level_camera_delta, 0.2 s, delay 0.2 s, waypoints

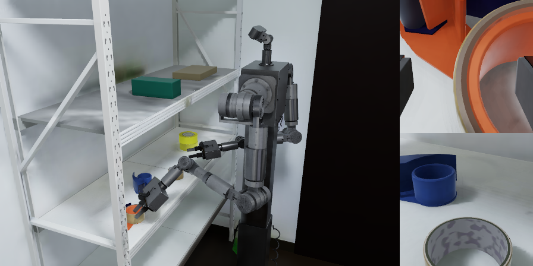R -53 761 1762, -98 13 -14, -14 0 99, 80. L -272 843 1305, -69 69 -21, -30 0 95, 43. Camera 900, 0 34 94, 100 0 0

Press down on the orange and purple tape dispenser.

R500499500500500500500 L499506499500500500501
